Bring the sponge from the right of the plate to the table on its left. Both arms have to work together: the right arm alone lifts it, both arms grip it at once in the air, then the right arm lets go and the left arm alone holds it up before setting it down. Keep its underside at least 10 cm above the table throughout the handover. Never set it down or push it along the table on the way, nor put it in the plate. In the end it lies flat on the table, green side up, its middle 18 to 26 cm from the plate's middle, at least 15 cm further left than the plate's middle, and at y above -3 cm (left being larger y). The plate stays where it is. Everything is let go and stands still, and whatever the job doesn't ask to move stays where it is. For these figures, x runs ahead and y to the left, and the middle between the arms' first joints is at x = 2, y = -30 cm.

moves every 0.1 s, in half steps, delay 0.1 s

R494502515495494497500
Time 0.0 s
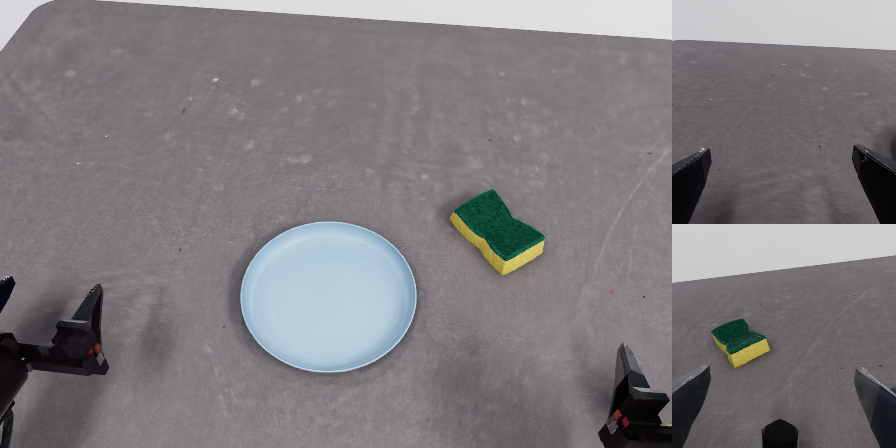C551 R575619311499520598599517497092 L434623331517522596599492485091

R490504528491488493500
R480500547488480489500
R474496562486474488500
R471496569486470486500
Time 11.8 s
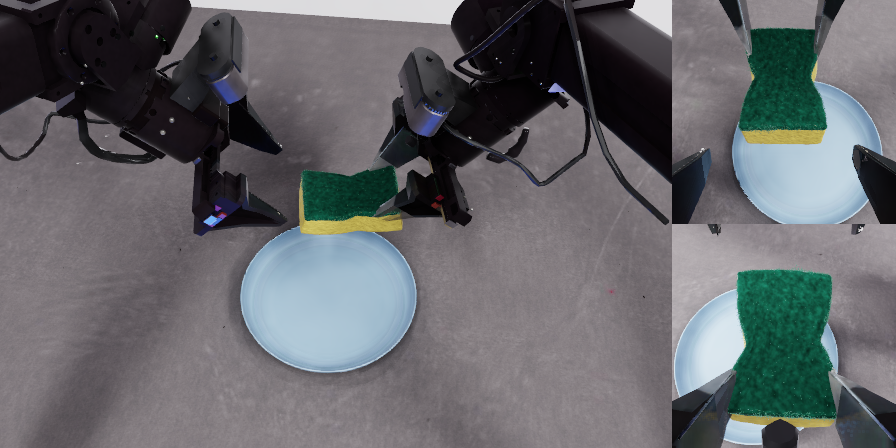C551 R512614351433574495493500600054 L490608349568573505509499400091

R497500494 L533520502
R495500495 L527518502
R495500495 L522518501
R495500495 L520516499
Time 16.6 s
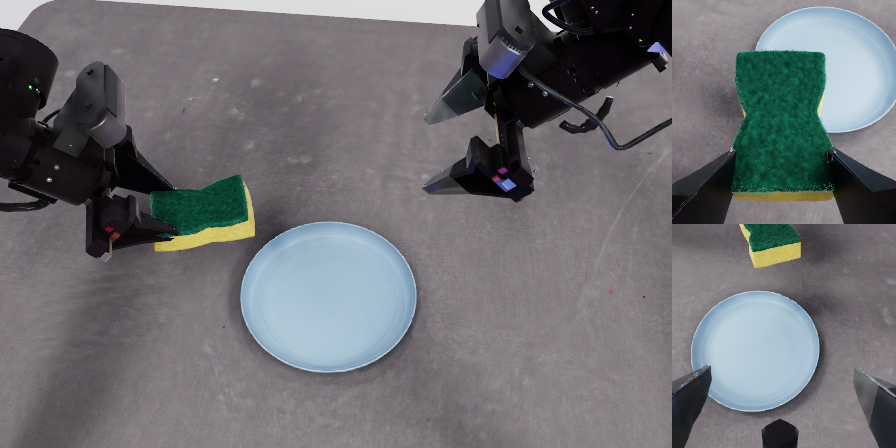C551 R524599351430571506511502599090 L461618349566573515524498403055

R509504505501504494500 L428520492500492498490
R509504505501504494500 L458510492
R509506505501502494500 L462516491502496498490
R509506505 L453528492499494496490
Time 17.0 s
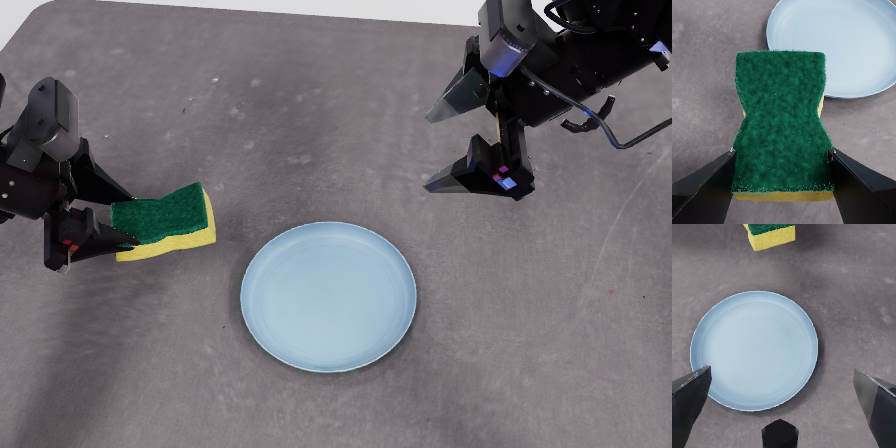C551 R524599352430571507512502599090 L450622348566573518529498404055

R509506505 L437536495500490498490
R509506505 L463520495
R509506505 L473528496502496498490
R509506505 L469544496501494496490
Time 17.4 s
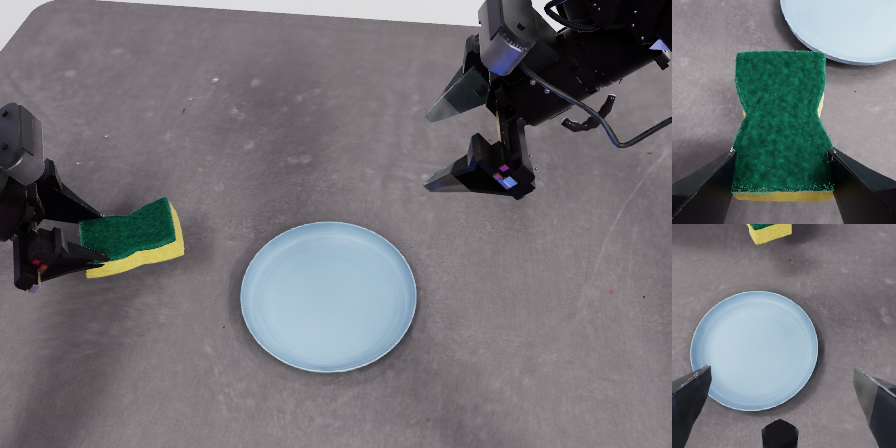C551 R524599352430571506511502599090 L441628348564573522534497406055

R509508505 L461552497502492498490
R509508505 L476534499502494498490
R509508505 L488528500
R509508505501504496500 L492530499
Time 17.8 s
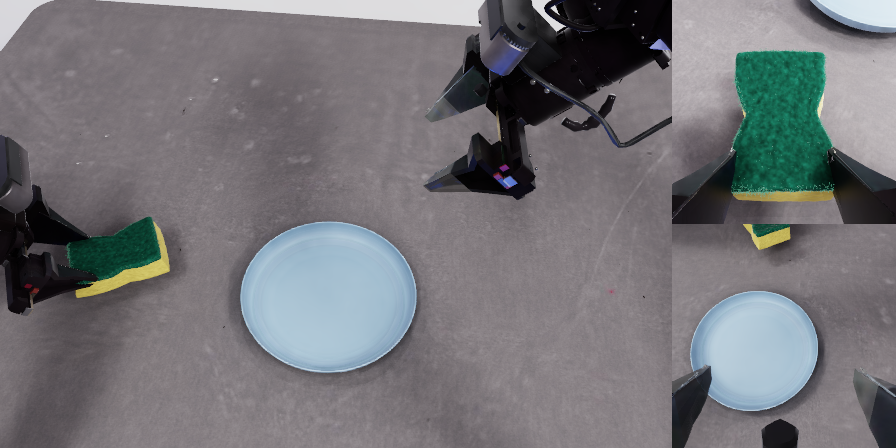C551 R524599352430571506511502599090 L435636347563573524538498408055

R509508505 L494528497
R509504505501504496500 L496522499
R509500505503502495500 L498514498
R509500505503502495500 L499512496
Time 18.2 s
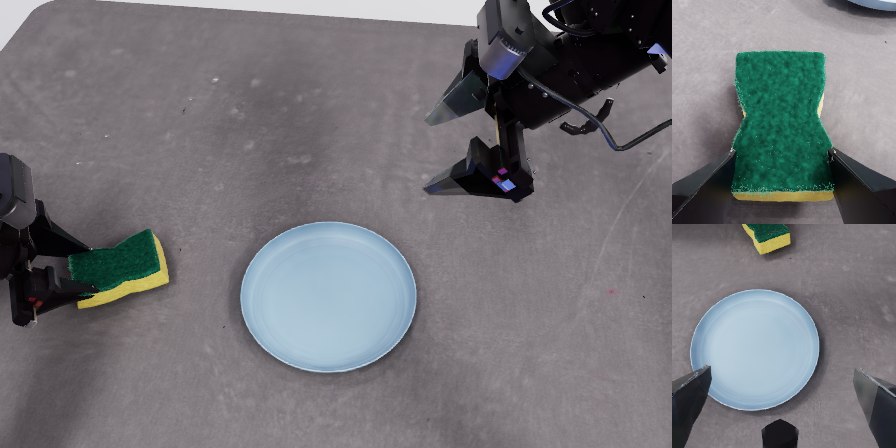C551 R524600351430571506511503599090 L433642347563573525539498408055

R509500505503502495500 L501510496
R509500505503502495500 L501512496
R509500505503502495500 L502512498
R506500503 L502510498
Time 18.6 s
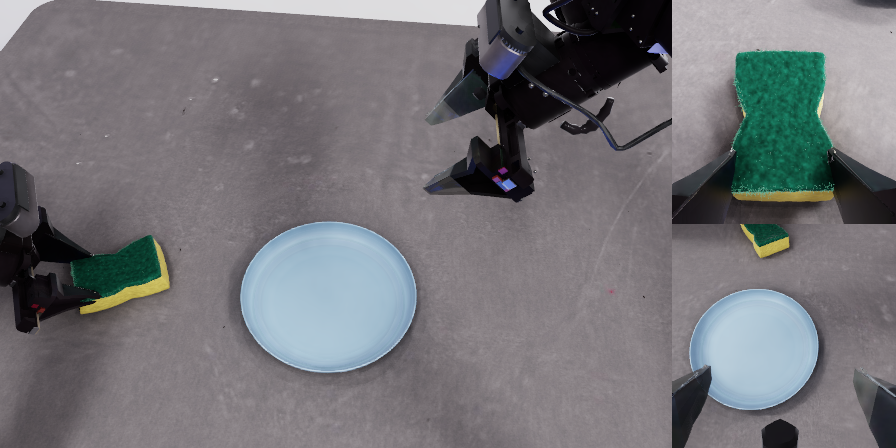C551 R525600352431572507512502599090 L433645347563573525538498408055

R504500501 L501506496499498496537
L499504496500498498537
L499504496500498498529
L499500496498498498510
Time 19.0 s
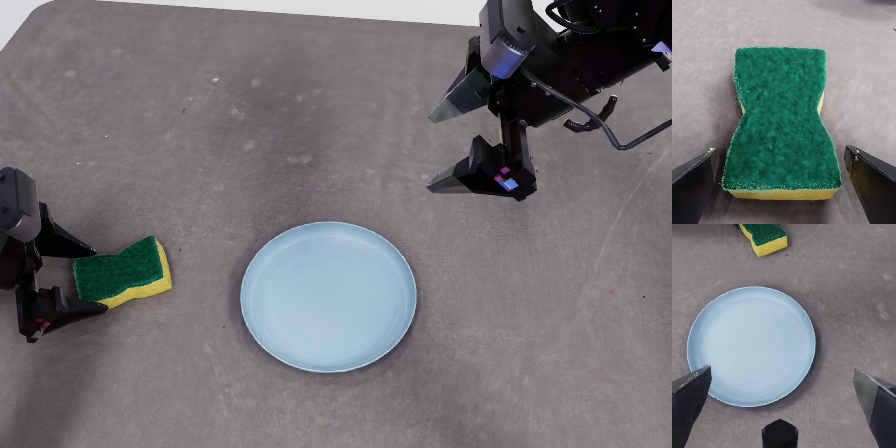C551 R525599352431572508512501599090 L433646347564572526539499408085

L499500494
L501500494
L501500494
L501500494
L501500494
L501500494
L499498496
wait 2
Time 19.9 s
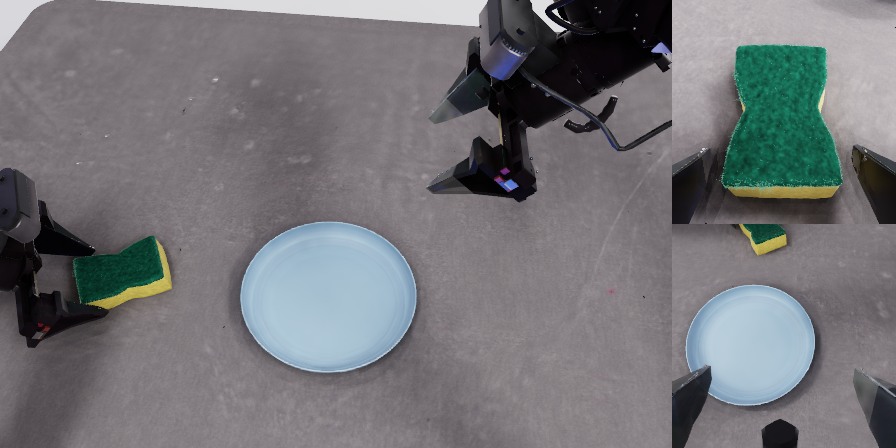C551 R525600352432573508512501599090 L433646347564572526539498408091

hold
L494480497
L487464494
L478438489
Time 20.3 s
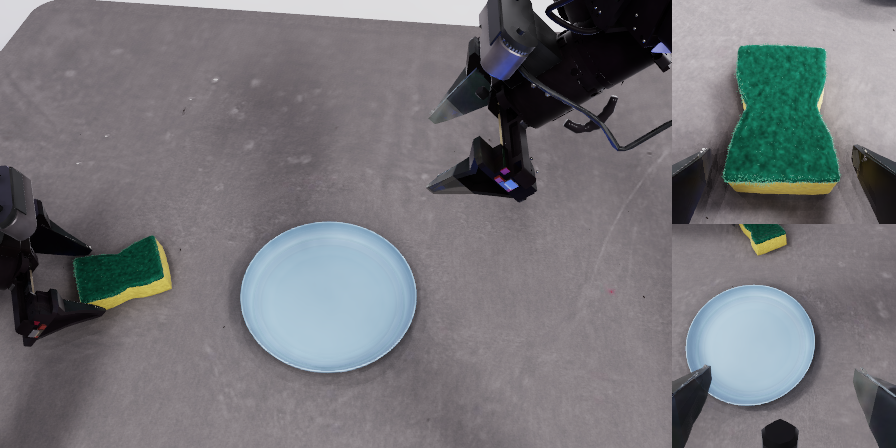C551 R525600352432573508512501599090 L432644347564573526540497408091

L474422483
L477428483
L483442482
L494470487
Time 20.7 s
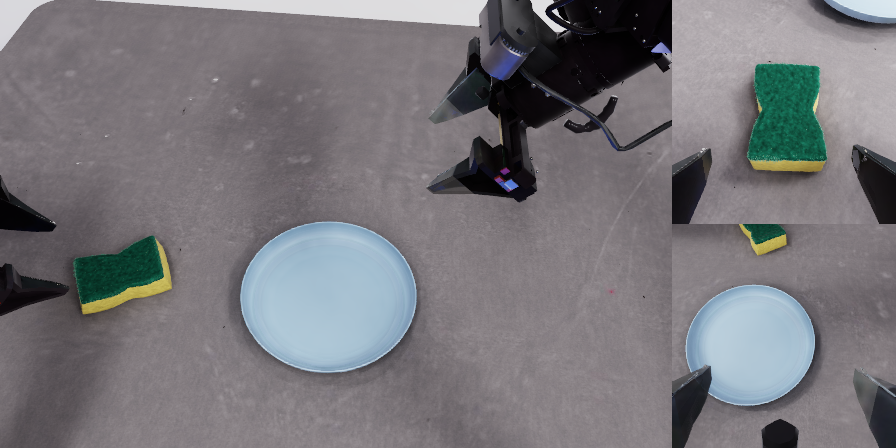C551 R525600352432573508512501599090 L427631346564572527541498409091

L499488492
L502496498
L502498500
hold
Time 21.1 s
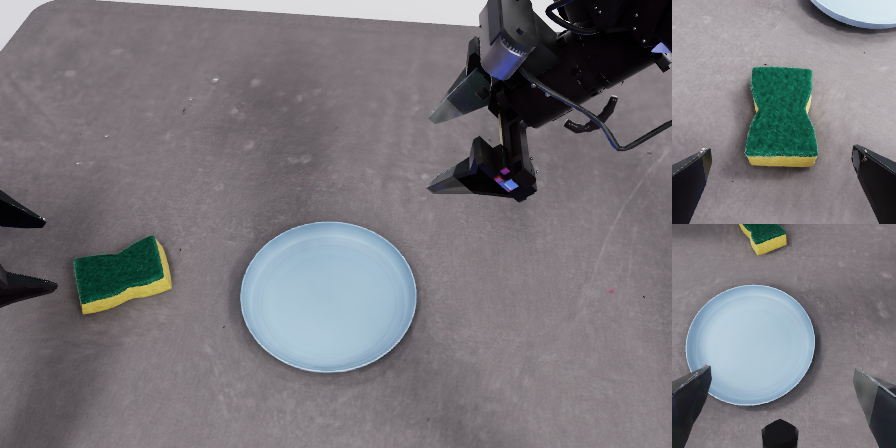C551 R525600352432573508512501599090 L426629345564572526540497408091

hold
hold
hold
hold
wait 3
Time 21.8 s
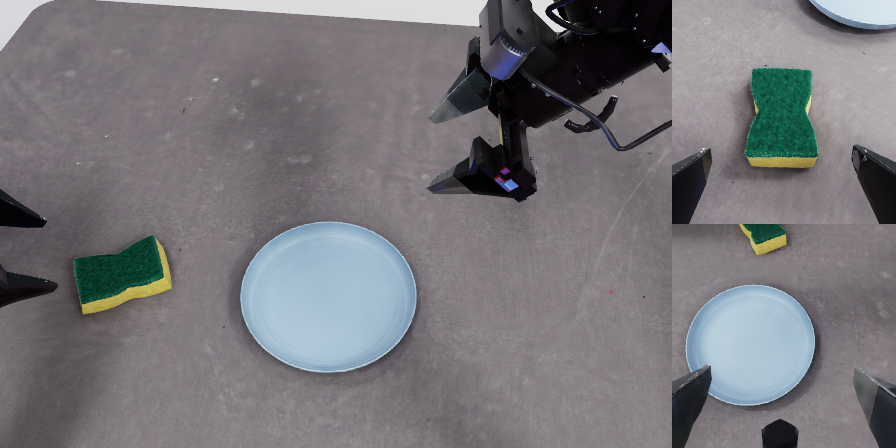C551 R525600352432573508512501599090 L426629345564572526540498408091

hold
hold
hold
hold
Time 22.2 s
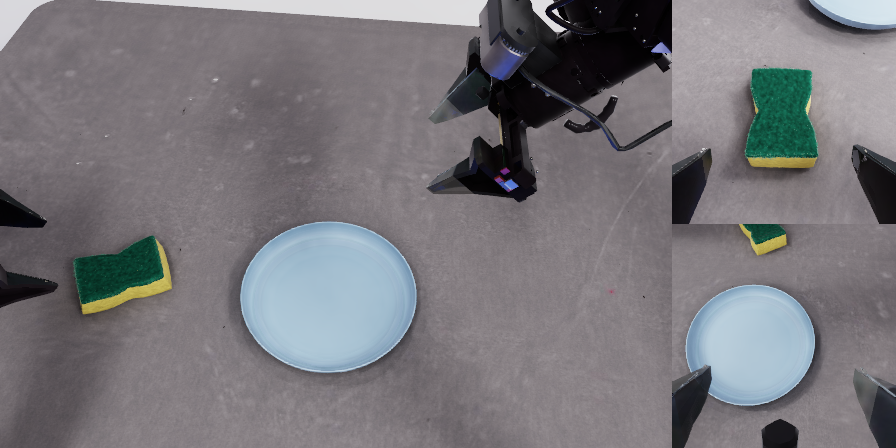C551 R525600352432573508512501599090 L426629345564572526540498408091

hold
hold
hold
hold
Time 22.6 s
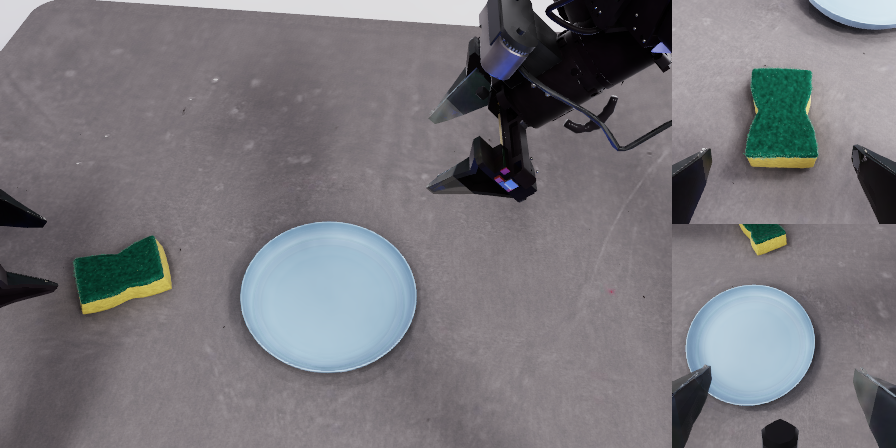C551 R525600352432573508512501599090 L426629345564572526540498408091

done
